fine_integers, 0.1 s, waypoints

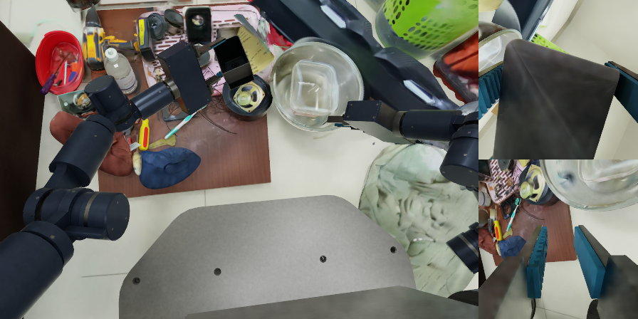R 410 -220 271, 36 43 -83, -20 -83 -52, 21. L 616 33 239, 56 -82 -10, 54 27 80, 73. Camera 179 112 974, 21 -12 -97, -10 -99 10
41015,-21978,27058,-25690,3951,-4113,2135,61635,3319,23870,13605,9694,-365,7289

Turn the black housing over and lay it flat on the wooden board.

45257,-12628,28732,-23167,5849,-3036,2200,61611,3300,23841,13690,9620,-346,3146
